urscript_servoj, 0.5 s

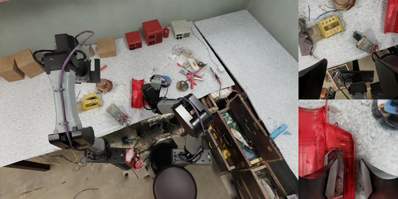R joints 40 104 47 16 26 35, 365 3 24, 81 11 -58, -2 -98 -20, 43. L joints 11 85 109 -86 5 10, 277 272 299, 47 0 -88, 0 -100 0, 87. Camera -132 -20 913, 46 2 -89, 2 -100 -1
servoj([0.6998, 1.8136, 0.8232, 0.2861, 0.4479, 0.6042]) # right
rq_move(129) # right
servoj([0.1915, 1.4841, 1.9078, -1.5060, 0.0914, 0.1694]) # left
rq_move(0) # left

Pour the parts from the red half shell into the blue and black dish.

servoj([0.7229, 1.5308, 0.8428, 0.0028, 0.4893, 0.6298]) # right
rq_move(100) # right
